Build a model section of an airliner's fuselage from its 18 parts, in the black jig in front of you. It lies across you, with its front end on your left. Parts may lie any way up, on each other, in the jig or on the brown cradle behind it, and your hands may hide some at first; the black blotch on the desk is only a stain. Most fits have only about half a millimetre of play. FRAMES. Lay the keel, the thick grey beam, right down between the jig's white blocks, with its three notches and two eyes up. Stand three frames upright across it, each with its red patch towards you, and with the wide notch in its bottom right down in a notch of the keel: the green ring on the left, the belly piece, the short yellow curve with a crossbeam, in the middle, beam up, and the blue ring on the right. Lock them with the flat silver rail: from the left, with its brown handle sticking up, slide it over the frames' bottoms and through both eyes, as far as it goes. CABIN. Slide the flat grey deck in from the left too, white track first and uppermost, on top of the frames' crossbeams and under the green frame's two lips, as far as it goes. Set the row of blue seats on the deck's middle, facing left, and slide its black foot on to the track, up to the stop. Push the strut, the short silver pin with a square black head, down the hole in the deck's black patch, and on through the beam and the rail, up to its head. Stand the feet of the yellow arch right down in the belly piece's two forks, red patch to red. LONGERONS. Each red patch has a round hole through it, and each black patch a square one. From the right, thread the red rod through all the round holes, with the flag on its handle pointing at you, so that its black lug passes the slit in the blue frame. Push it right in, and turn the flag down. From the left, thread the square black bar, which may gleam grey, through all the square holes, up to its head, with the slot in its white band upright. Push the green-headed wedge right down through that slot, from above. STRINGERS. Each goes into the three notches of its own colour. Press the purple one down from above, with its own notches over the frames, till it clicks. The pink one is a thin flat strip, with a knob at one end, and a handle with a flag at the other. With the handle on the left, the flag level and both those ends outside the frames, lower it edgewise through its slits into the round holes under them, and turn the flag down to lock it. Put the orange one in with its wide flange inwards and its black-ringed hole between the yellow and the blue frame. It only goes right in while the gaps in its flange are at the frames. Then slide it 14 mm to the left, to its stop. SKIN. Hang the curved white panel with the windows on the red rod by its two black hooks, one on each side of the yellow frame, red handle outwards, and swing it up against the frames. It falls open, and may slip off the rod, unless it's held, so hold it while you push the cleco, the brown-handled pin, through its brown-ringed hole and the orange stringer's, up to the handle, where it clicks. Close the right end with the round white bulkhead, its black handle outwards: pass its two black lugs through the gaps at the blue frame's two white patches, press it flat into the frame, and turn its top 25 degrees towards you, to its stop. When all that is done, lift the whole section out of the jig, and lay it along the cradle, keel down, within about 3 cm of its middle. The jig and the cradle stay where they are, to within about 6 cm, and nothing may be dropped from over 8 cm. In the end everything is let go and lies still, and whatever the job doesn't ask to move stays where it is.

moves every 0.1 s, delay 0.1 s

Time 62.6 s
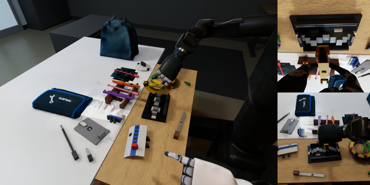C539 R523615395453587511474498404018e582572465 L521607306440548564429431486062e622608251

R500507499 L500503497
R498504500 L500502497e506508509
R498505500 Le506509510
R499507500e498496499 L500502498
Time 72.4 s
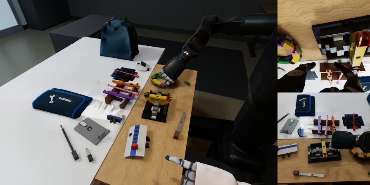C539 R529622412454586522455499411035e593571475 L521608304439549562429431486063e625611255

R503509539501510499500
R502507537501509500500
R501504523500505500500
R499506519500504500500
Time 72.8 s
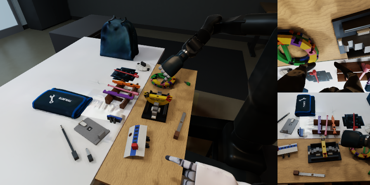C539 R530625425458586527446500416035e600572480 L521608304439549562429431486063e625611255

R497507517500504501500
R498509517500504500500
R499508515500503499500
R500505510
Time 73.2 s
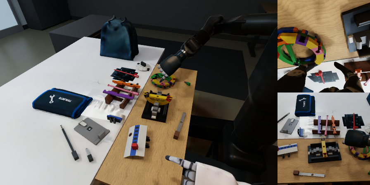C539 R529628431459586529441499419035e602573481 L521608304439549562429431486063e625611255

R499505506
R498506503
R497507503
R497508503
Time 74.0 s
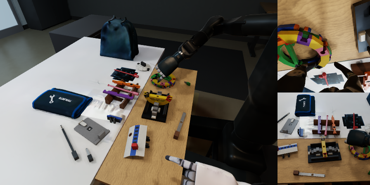C539 R527632435459586530440500420035e603574481 L521608304439549562429431486063e625611255

Re502505499
hold
hold
hold
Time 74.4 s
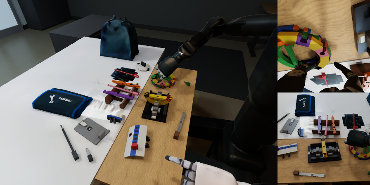C539 R527632435459586529441499420035e604575481 L521608304439549562429431486063e625611255

hold
R499502501
R499505501
R498506501
R498505501
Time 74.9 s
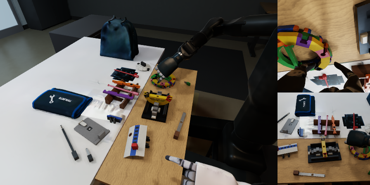C539 R527633435460586530440500420035e603576481 L521608304439549562429431486063e625611255

R498505501
R498505501
R498506501
R498506501
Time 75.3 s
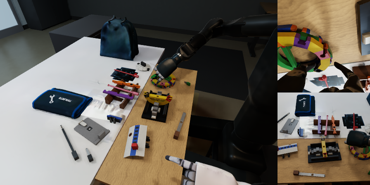C539 R526635436459586530440500420035e603577480 L521608304439549562429431486063e625611255

R498506501
R499506501
R499504500
hold
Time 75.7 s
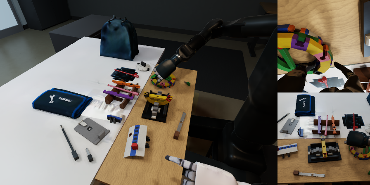C539 R525637437459586530440500420035e603578480 L521608304439549562429431486063e625611255

hold
hold
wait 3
R500499500500500501468
R500499500500500500468
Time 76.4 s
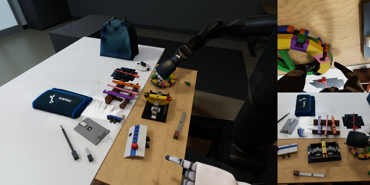C539 R525637437459586530440500420017e603578480 L521608304439549562429431486063e625611255

R501500500500500500487
R500499500500500500487
R500499500500500500487
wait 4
R499488500
R499475500
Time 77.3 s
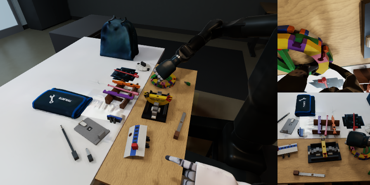C539 R525637436460587529441500420018e603577480 L521608304439549562429431486063e625611255

R503469505500504501490
R506467513501508502490
R516482521501513501490
R522494526500516501490
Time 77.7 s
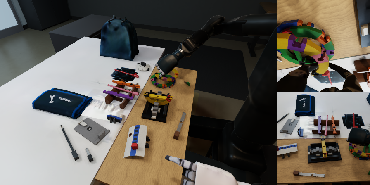C539 R528627439462586534433500425018e606574483 L521608304439549562429431486063e625611255

R527504528500518500490
R531509529500519499490e532522506
R530509527499519499490e533526503
R531510526498519499490
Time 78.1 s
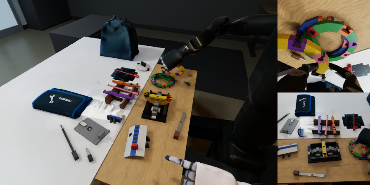C539 R536627448469585542419499442018e614576485 L521608304439549562429431486063e625611255

R532512527499519499490
R531510527499519499490e530521499
R529509526499518499490e530526496
R527510522498517499490
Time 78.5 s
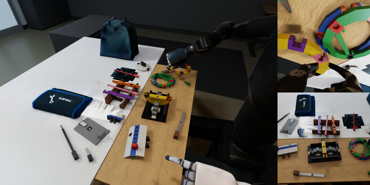C539 R547629461482585549406499467018e625584486 L521608304439549562429431486063e625611255

R521510514498512499490
R516511510499508499490
R513512509499507499490e516522491
R512513508499507499490e515523489
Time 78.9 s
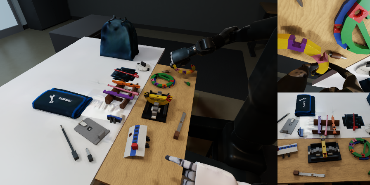C539 R553631466488585551402499479018e631589485 L521608304439549562429431486063e625611255

R510512504499506499490
R507513502499503499490
R503511500e508518489
R501510501e509521487
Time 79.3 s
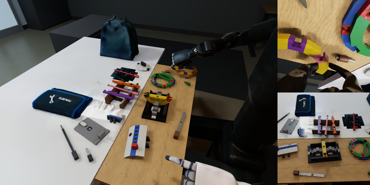C539 R555634468491585551401499484018e635596481 L521608304439549562429431486063e625611255

R502512499
R503513499
R502509500e506517487
R501506500e505515489
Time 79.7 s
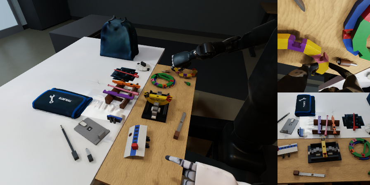C539 R555637468491585551401499484018e637601478 L521608304439549562429431486063e625611255

R502505498
R502504499
hold
hold
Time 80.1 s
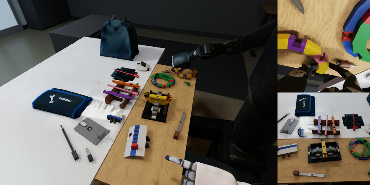C539 R555638468491586550401499485018e638604475 L521608304439549562429431486063e625611255

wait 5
R500502500
R500505500
R500506499e504513489
R500506499e505516486
R500508498
R501508498
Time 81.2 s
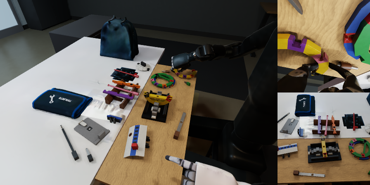C539 R555641468492586551401499485018e639608473 L521608304439549562429431486063e625611255

R500506499
R499505500e502509491
R499504500e501508492
R500503498
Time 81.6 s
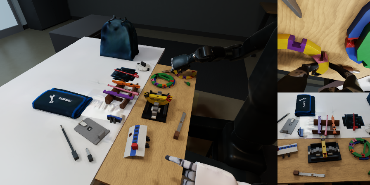C539 R555642468492586551401499486018e640609471 L521608304439549562429431486063e625611255

R500500500
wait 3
R500501499500500500531
R500500499500500500531
R500500500500500500521
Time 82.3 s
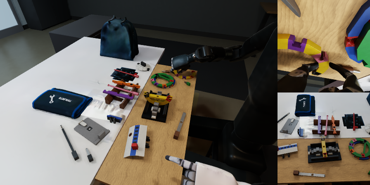C539 R555642468492586551401499486028e640610470 L521608304439549562429431486063e625611255

R500500500501500500505
hold
hold
hold
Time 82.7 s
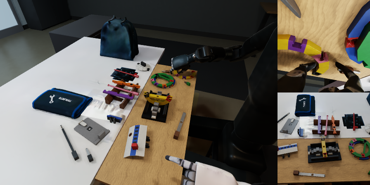C539 R555642468492586551401499485038e640610470 L521608304439549562429431486063e625611255

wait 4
R500489494
R501478487
R491471477500497501491
R480470471500494503491
R471479470500492503500e466503492
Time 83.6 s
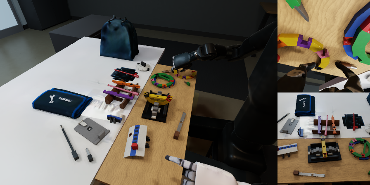C539 R555635462492585551401501484035e635610470 L521608304439549562429431486063e625611255

R467487471499490502500
R467493473499491500500
R467494475500491500500
R466493474500491501500
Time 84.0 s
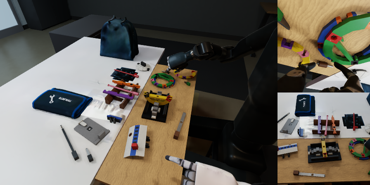C539 R544632452486585550404501472035e623610467 L521608304439549562429431486063e625611255

R466493474499491501500
R466493474499491501500
R467493474499491501500
R469494475499492500500e470488495
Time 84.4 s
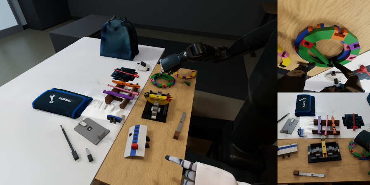C539 R533631444481586548407500463035e614609464 L521608304439549562429431486063e625611255

R480495484500495500500e479489499
R482497490501496501500
R482501491500496501500
R483503491500496500500
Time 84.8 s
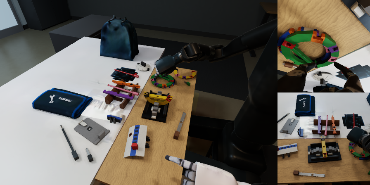C539 R525631438477586546410500456035e606606462 L521608304439549562429431486063e625611255

R486502491499496500500
R491500494
R495503499
R497505502
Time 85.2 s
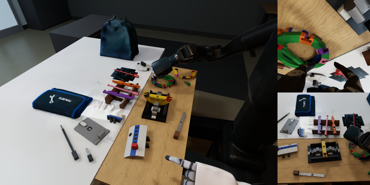C539 R521632436475586545412499453035e603606461 L521608304439549562429431486063e625611255

R498507503e500497504
R498508503e500497504
R498507504
R498505506
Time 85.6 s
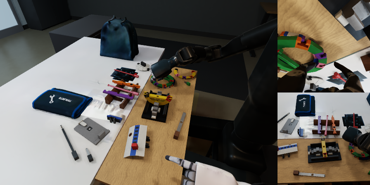C539 R520635436475586544413499451035e603605461 L521608304439549562429431486063e625611255

R499503504
R500501503
R500500502
hold
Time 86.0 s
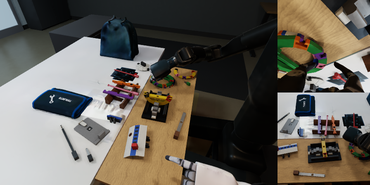C539 R520635437475586544412499452035e603605461 L521608304439549562429431486064e625611255

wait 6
R500502501
R499505502
R499506504
R499506504
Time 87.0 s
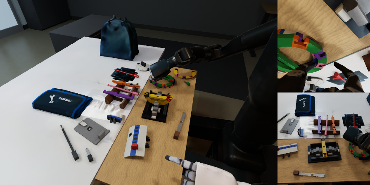C539 R519635437474586544412499452035e603605461 L521608304439549562429431486064e625611255

R500506504
R500507503
R500507503
R501507503
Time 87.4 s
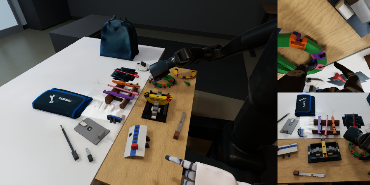C539 R518637439475586543412498452035e604605461 L521608304439549562429431486064e625611255

R501507502
R500507503
R501506502
R501503501
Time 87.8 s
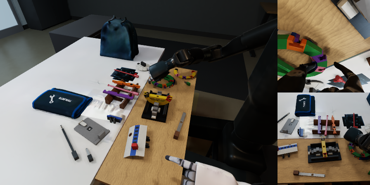C539 R518639440475586543412498452035e604606461 L521608304439549562429431486064e625611255

R501502500
hold
hold
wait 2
R501501499501499499468
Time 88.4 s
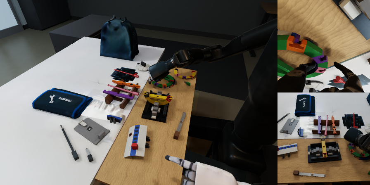C539 R518640440475586544412499452035e604606461 L521608304439549562429431486064e625611255

R501500499501500499468
R500500500500500500486
R500500500500500500486
R500499500500500500486
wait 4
R499486499
R499473499
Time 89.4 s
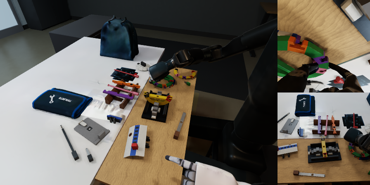C539 R519640440476586544412500452018e604605462 L521608304439549562429431486064e625611255

R496457494496499503490
R493446489493497507490
R493447482488496509490
R493453478485496510490
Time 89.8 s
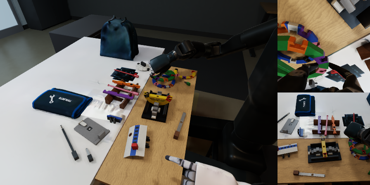C539 R518624435471589534414491449018e602602464 L521608304439549562429431486064e625611255

R494460476483497511490
R494463475482497511490
R495466473482496511490
R496470473482496510490
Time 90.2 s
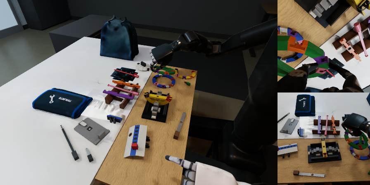C539 R516609426457590512419468450018e601602463 L521608304439549562429431486064e625611255

R497474472481496509490
R497476472481496509490
R497479472481496509490
R497481472481496509490
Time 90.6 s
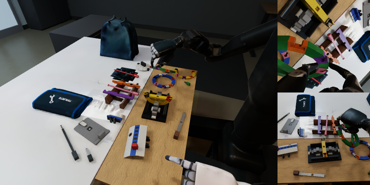C539 R514599415446583487428447456018e602606459 L521608304439549562429431486064e625611255

R497484472481496509490
R496487471481496509490
R497491471481496508490
R497494471481495508490
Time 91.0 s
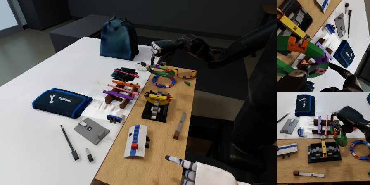C539 R513593406438572468437430466018e602612452 L521608304439549562429431486064e625611255

R497496471481495508490
R497499472481496508490
R497501471480496508490
R497503471480495507490
